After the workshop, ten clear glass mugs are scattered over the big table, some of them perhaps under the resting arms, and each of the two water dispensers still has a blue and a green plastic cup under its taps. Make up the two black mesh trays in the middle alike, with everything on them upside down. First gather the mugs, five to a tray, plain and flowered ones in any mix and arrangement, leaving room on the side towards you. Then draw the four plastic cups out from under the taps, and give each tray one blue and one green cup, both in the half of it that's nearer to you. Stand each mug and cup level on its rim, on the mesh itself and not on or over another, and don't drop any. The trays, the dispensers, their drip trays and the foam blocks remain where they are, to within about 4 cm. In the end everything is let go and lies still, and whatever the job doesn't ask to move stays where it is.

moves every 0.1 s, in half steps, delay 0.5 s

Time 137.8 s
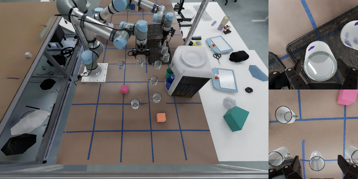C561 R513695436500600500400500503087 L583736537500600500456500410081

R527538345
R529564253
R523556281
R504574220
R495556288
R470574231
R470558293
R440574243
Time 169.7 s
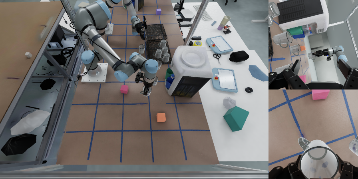C561 R524709363499600501534499594074 L524690505535500406480402493087

R504522760579488532490
R500512704563492527490
R495498716565494529490
R491484724567496535490
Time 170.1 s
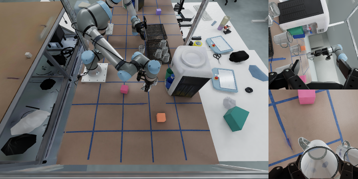C561 R525713377495599516530486594074 L524690505535500406480402493087

R487468748573500540490
R488450764579502548490
R490456704561504539490
R492444702559506543490
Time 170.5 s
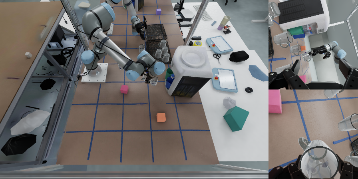C561 R526717405483588544528462588074 L524690505535500406480402493087

R496434696557510547490
R498424704557512553490
R504418704557516557490
R510418694551518559490
